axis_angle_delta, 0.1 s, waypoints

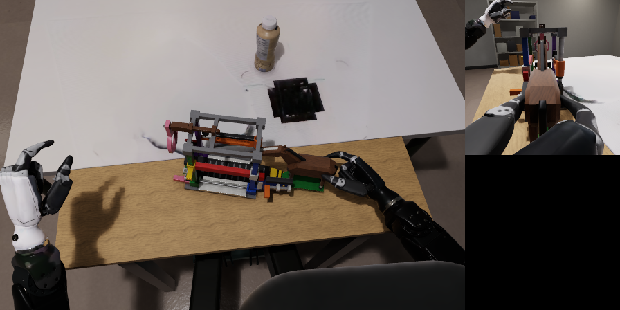R 442 -176 121, 23 97 0, 97 -23 -2, 38, tips -1 88 172, -2 144 179, -14 100 120, -32 100 120, -50 102 118. L 420 344 322, 80 -60 1, 36 50 79, 33, tips -1 97 165, -5 146 174, 7 102 116, 26 106 115, 44 111 111. Camera 117 64 872, 44 -3 -90, -8 -100 0

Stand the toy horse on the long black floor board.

right position: 0.4 1.5 0.2; rotation: 0.39 -0.92 0.07 0.4; gripper: 0.0; thumb: 0.0 0.0 0.0; index: 0.0 -0.1 0.0; ring: 0.0 0.0 0.0
left position: 0.1 0.0 -0.1; rotation: 0.11 0.60 -0.79 0.1; gripper: 3.8; thumb: 0.0 0.1 0.0; index: 0.0 -0.1 0.0
